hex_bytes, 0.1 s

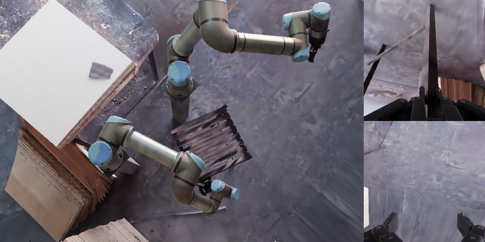R 672 1560 655, 26 93 -25, 51 9 85, 88. L 111 2245 20, -68 70 21, -29 1 -96, 18. Camera 1797, 0 98 20, 100 0 0

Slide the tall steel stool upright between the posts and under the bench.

8008008008008008000007EB81E814814808812CCE
